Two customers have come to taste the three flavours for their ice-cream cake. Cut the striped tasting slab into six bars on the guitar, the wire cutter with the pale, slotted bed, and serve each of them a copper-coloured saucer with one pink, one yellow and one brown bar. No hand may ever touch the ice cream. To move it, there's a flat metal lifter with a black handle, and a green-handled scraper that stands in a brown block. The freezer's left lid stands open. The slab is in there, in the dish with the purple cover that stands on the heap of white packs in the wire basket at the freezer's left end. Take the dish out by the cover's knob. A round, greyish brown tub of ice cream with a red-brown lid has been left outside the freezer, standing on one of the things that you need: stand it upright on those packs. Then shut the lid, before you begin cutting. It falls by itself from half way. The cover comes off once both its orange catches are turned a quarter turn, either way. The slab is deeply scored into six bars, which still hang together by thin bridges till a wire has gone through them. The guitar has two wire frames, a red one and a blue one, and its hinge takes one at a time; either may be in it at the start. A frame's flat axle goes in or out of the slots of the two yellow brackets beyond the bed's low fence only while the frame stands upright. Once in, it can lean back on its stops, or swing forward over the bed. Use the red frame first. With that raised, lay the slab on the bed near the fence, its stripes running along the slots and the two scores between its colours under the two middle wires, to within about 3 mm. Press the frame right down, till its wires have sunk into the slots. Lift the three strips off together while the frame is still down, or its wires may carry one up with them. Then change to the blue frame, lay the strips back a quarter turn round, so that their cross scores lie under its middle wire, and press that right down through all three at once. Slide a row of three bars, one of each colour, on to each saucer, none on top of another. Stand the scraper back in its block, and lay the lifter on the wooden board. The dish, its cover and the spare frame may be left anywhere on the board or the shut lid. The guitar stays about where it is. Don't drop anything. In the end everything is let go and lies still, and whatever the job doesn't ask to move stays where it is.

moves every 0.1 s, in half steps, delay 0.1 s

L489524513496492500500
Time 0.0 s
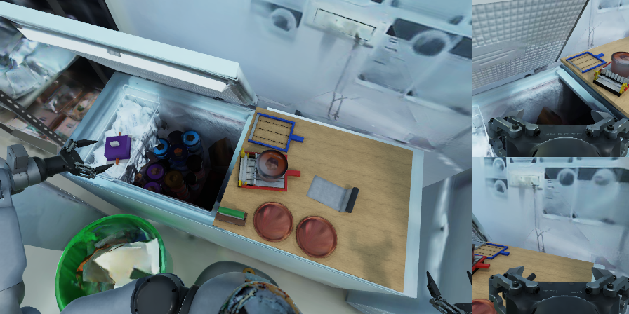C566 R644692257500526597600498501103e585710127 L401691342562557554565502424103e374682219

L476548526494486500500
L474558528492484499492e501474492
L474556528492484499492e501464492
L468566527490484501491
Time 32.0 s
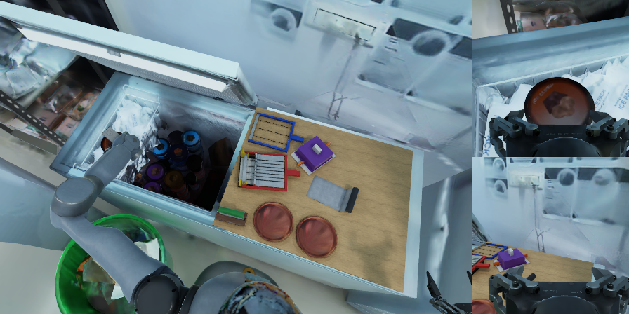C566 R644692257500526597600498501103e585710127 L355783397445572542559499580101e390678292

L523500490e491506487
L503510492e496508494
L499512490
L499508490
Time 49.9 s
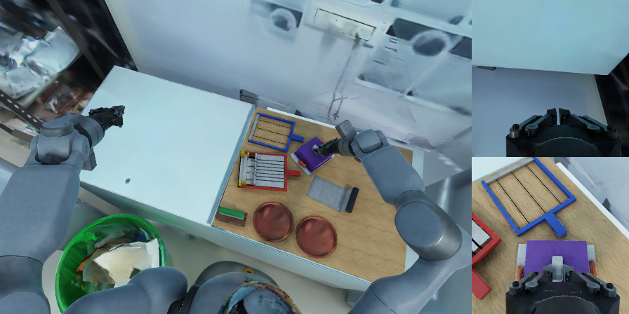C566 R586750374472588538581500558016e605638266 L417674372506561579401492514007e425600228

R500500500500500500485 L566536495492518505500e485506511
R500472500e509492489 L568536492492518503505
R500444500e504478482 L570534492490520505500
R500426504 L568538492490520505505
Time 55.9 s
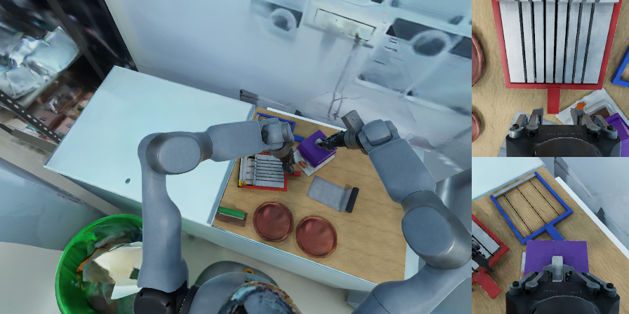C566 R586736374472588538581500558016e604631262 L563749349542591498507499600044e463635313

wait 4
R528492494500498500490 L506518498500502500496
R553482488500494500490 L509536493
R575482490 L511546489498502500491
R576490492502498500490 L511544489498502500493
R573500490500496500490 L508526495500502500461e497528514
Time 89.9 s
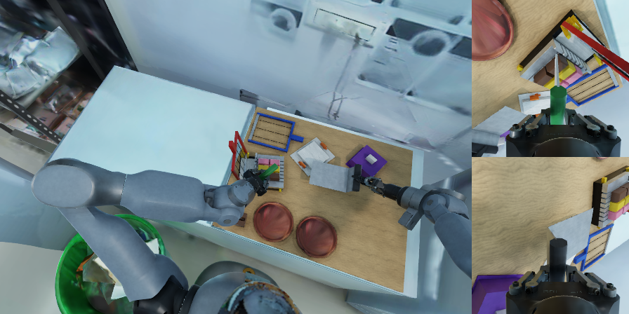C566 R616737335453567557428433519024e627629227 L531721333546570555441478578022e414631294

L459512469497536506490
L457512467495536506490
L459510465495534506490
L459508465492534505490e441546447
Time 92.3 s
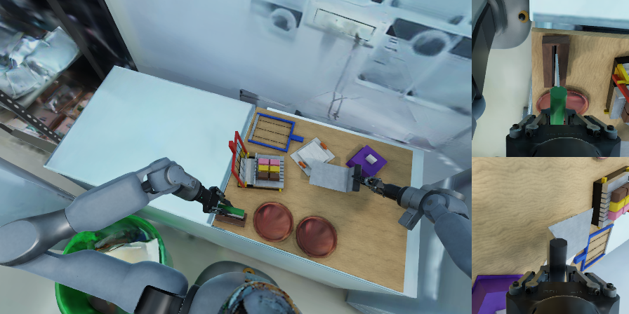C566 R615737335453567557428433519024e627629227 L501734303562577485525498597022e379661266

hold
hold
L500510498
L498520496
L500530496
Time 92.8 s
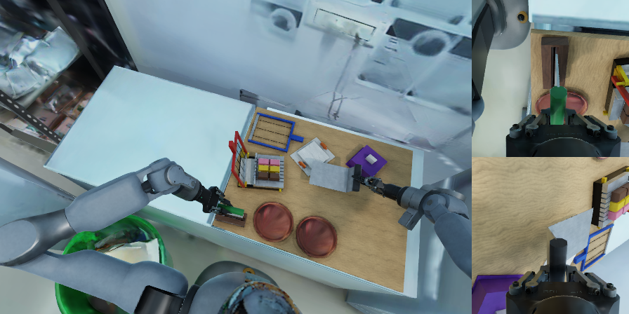C566 R615737335453567557428433519024e627629227 L500735303562577486524498597022e379661266

L502534496
L501540494
L500542494
L500524496498500500524e505496508
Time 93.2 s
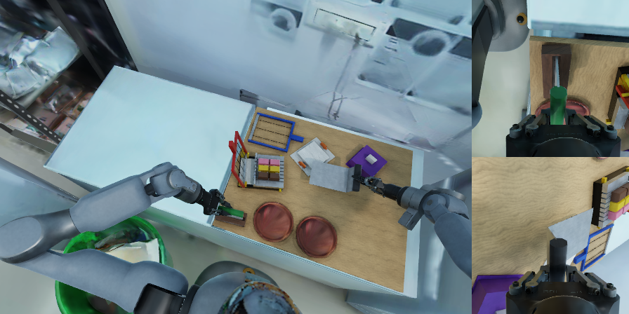C566 R615737335453567557428433519024e627629227 L500742303562577486524498597022e379663268

L500508496498500500524e504488506
L500502500500500502521
L500502500500500500506
hold
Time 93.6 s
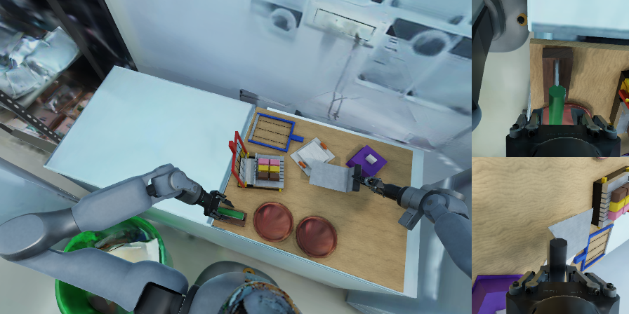C566 R615737335453567557428433519024e627629227 L500744303562577486524498597044e379663268

hold
hold
hold
L474470506
L449438512
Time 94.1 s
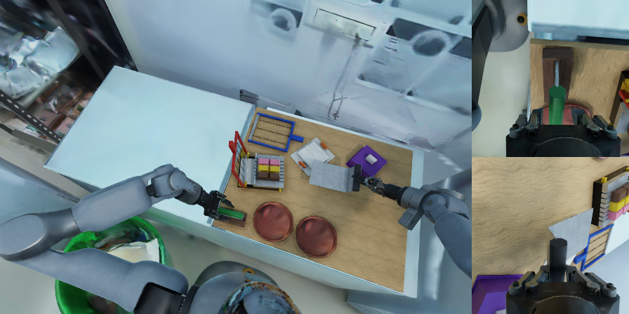C566 R615737335453567557428433519024e627629227 L499744302562577485525499597045e379662268

L465452519
L487488511
hold
hold
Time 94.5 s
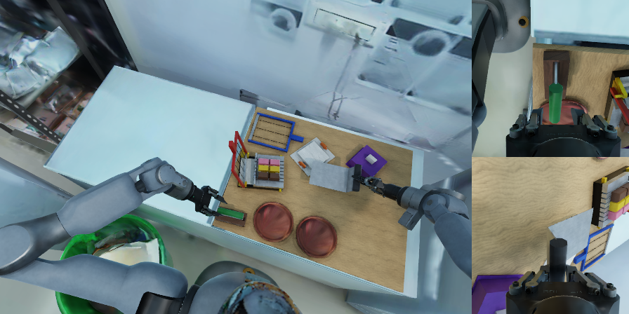C566 R615737335453567557428433519024e627629227 L494737304562577486524498597045e379655262

hold
L494466527498498500500
L486430553496496498500
L488426577498492494500
L492440577497492492500e510488521
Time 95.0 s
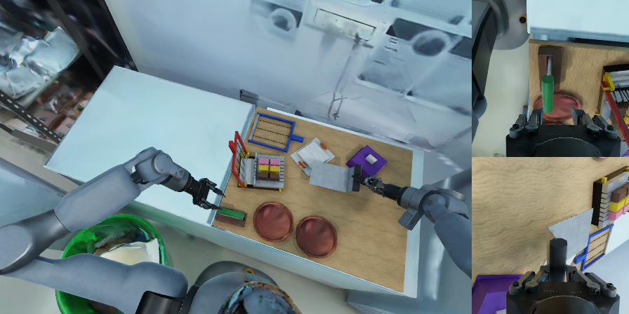C566 R615737335453567557428433519024e627629227 L493728310563576485523500597045e379655263

L496454569495492488500e512484521
L496462567497492488500
L497470564497494486500
L499470564497494484500
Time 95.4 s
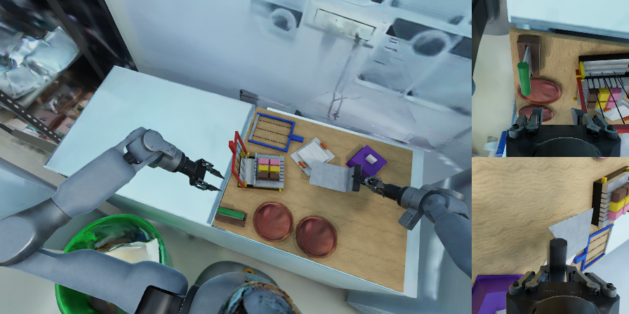C566 R615737335453567557428433519024e627629227 L492718324571569486519501598045e381654267

L498472566496492480500
L498472566496494478500
L498476566496494474500
L498478566496492472500
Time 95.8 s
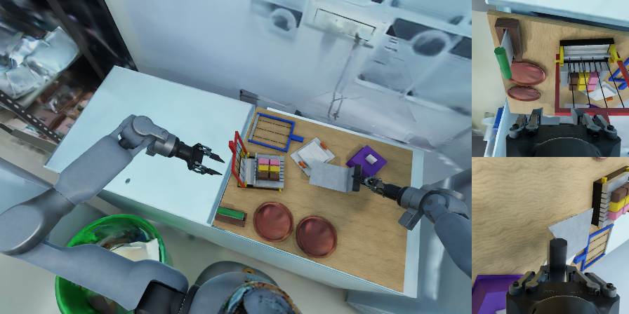C566 R615737335453567557428433519024e627629227 L493711336581557487516501599045e383655272

L497490540497494484500
L497492534499496486500
L501480534498498478500
L495488537496496480500
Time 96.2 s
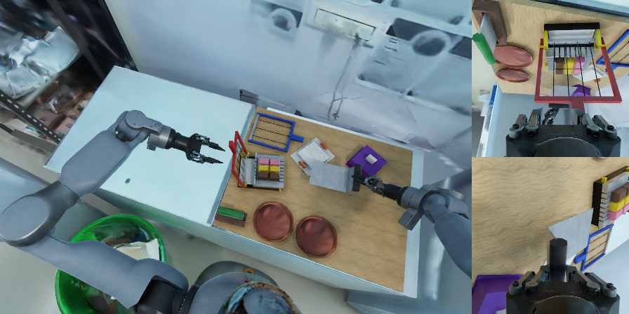C566 R615737335453567557428433519024e627629227 L493707345590543489513500599045e384656276

L496494524499496488500
L499486530498496480500
L500472542497496468500
L495492531497496482500
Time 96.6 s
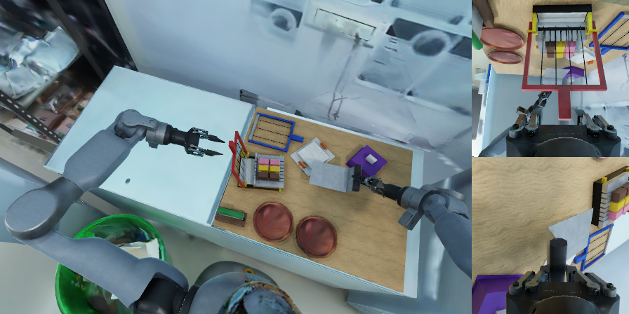C566 R615737335453567557428433519024e627629227 L494703351596527490510499599045e385658279

L495504512
hold
hold
hold
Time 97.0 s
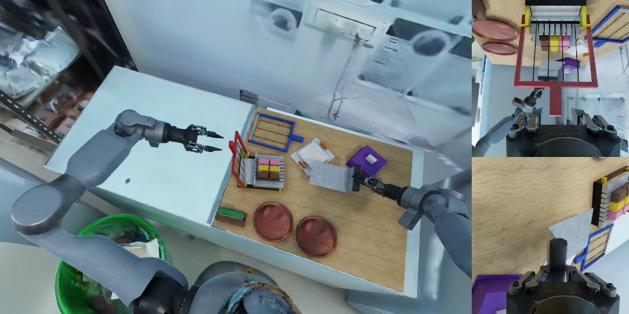C566 R615737335453567557428433519024e627629227 L493702354597523491509500600045e387658282

hold
L522508496
L544514494
L553516488500502500493
L553516488500502500493
L531510489498500500486
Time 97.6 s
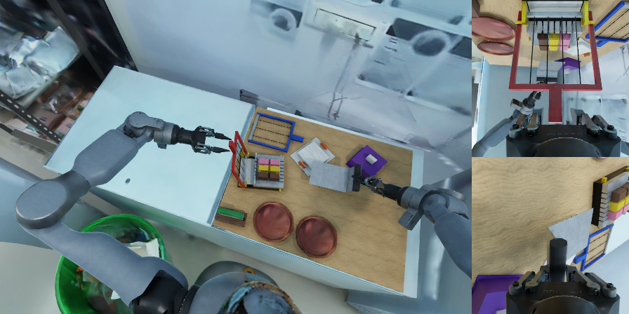C566 R615737335453567557428433519024e627629227 L501705354597523492509500600041e389656285

L511504493498500500486
L502500498500500500486
L500500500500500500486
L500500500500500500486
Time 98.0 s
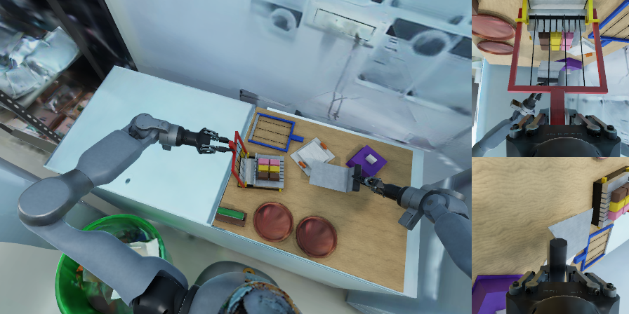C566 R615737335453567557428433519024e627629227 L503706353597523491509500600023e390656286

L500500498500500500487
L500500498500500500493
L500500500500500500493
L530496496500500504493
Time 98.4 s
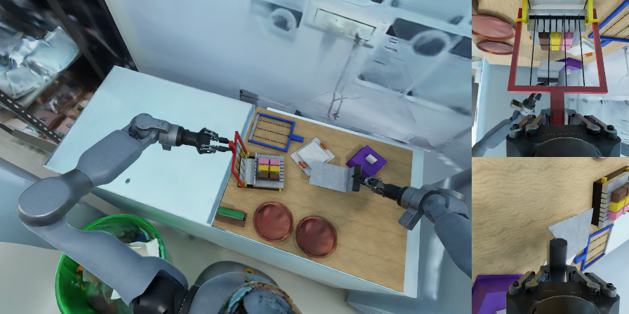C566 R615737335453567557428433519024e627629227 L503706353597523491509500600022e390655286

L558492493501500508490
L573494488501502510490
L571498488501502510490
L571504488501500510490
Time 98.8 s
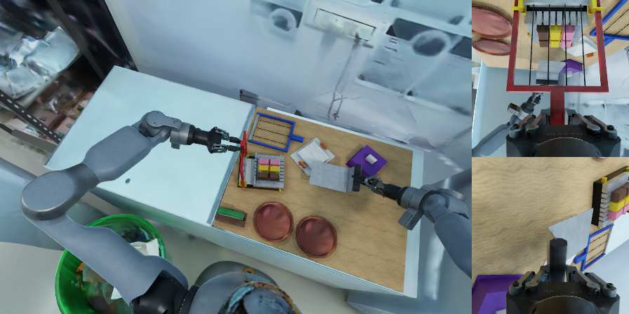C566 R615737335453567557428433519024e627629227 L514704352596528491509500600022e395650289

L571508488501500510490
L569514488501502510490
L569520488501502510490
L567526490501500514490e545480528
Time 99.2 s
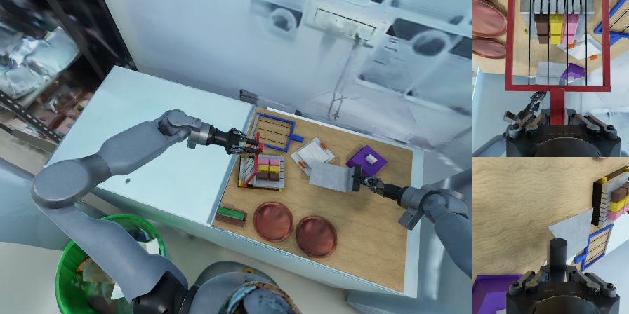C566 R615737335453567557428433519024e627629227 L529706350593535492509500600022e404643295

L565530491501500518490e549476528
L561534489502502520490
L559538489502502522490
L555542491502500524490
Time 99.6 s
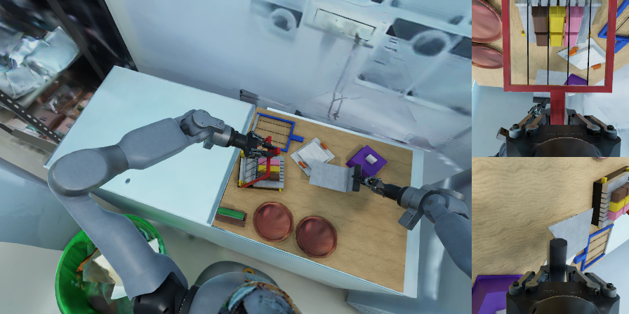C566 R615737335453567557428433519024e627629227 L542712349588548492509500600022e415637301

L553546492502500524490
L549550492502502524490
L548554492502502522490
L544556492502500522490
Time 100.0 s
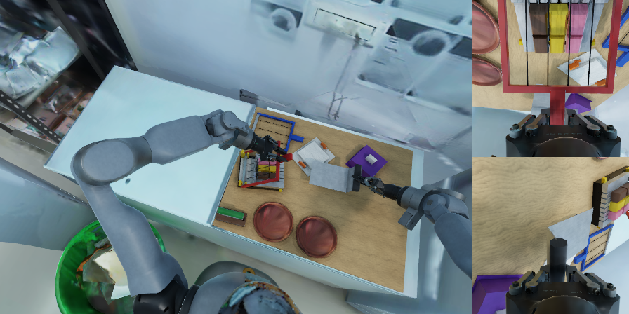C566 R615737335453567557428433519024e627629227 L553722348578562493509500600022e430632306

L540558495502500522490
L532554495502500520490
L526550496501500518490
L522548496501500518490
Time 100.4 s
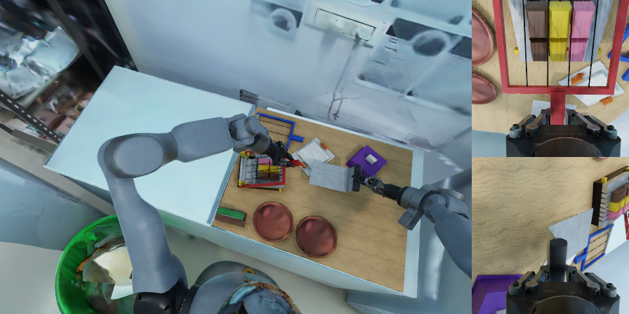C566 R615737335453567557428433519024e627629227 L561733347567574494509500600022e445630309

L520550496501502518490
L518552497501502516490
L516552497501500516490e542520517
L512554497501500516490e538526517
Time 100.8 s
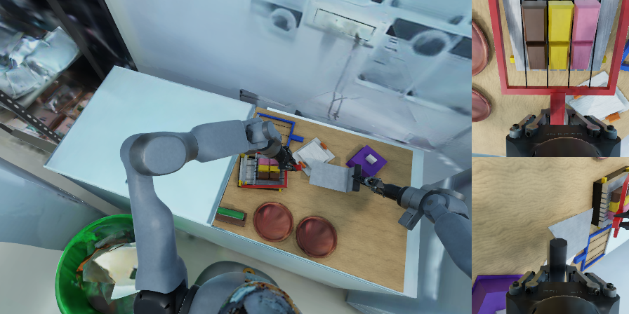C566 R616737335453567557428433519024e627629227 L564743347558582495509499600022e457631311

L512554497501500516490
L508554497501500518490
L506554498501500518490
L504540498501500512490e516534519
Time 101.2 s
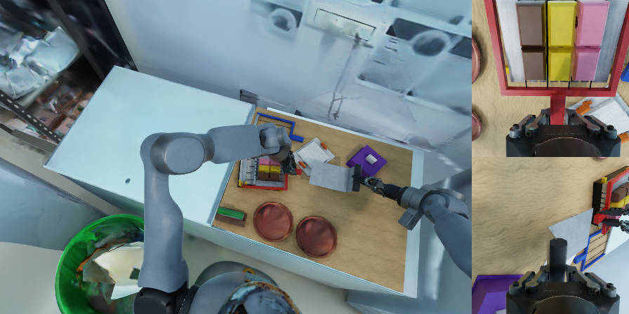C566 R616737335453567557428433519024e627629227 L566753347547588497509499600022e465635314

L502528498501500508490e496536520
L502518496
L502512496
L502510496498502500524
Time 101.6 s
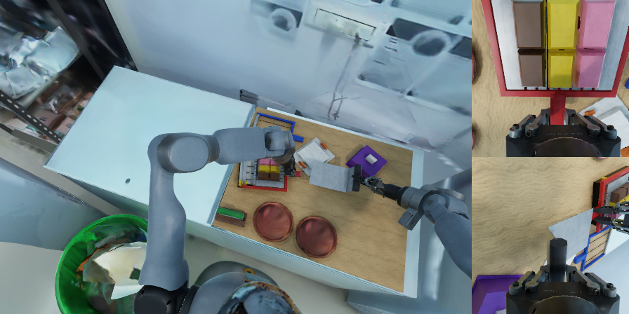C566 R616737335453567557428433519024e627629227 L566758347542591497509499600022e467640316

L502508496498502500524
L500504498500500502518
L498500504502500500505
Le492506503
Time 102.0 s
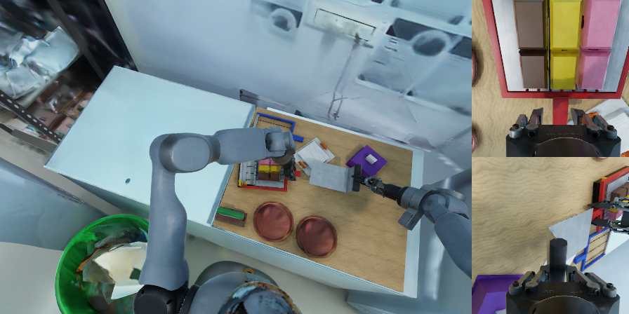C566 R616737335453567557428433519024e627629227 L566760346542591496509500600044e467641316

hold
hold
L486472499
L472444500
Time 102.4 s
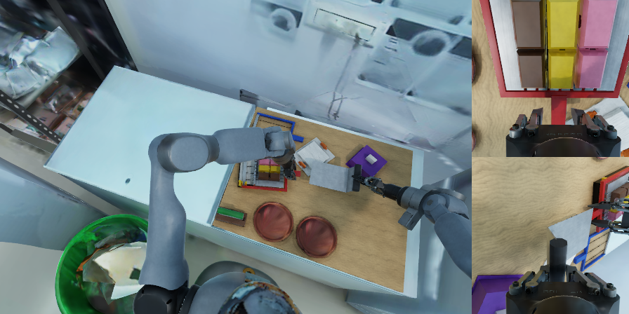C566 R616737335453567557428433519024e627629227 L566759346542591496509500600045e466640316

L462422507
L456422506
L448418506
L446416504
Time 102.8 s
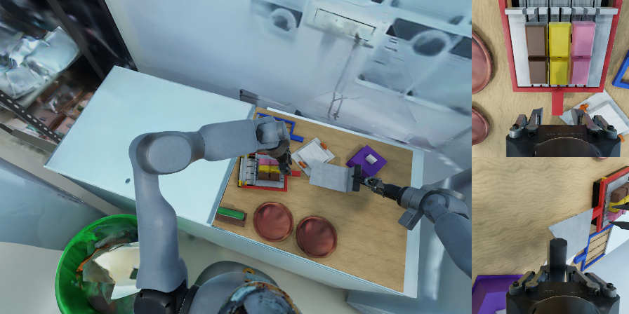C566 R616737335453567557428433519024e627629227 L558744347542591496509500600045e457632312

L446414504
L446416504
L468450505
L490486503e501484488
